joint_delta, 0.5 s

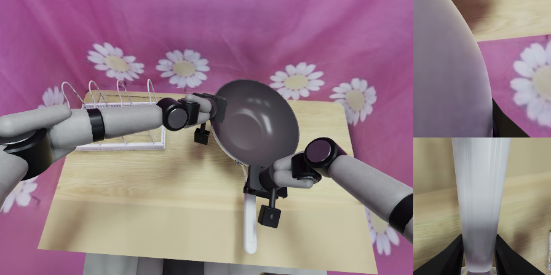R joints -57 82 -77 -113 -54 -49 -23, 269 -232 154, -5 33 -94, 15 94 32, 30. L joints -66 6 -83 -75 -78 -9 -43, 541 -133 176, 66 -23 -71, 30 95 -3, 10. Camera 99 -111 820, 45 0 -90, 1 -100 0

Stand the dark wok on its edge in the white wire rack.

R483518509483507487538470 L438526503455530472452490
